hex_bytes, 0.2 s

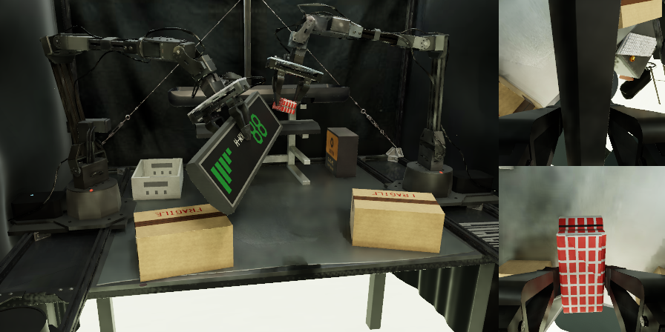R 95 166 1117, -26 95 -15, 95 28 16, 38. L -22 207 875, 54 83 -15, 75 -55 -36, 30. Camera 459, 0 29 96, 100 0 0

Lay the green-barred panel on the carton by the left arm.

7A5845911773835861FFF72674B7CF7F769892DFFF
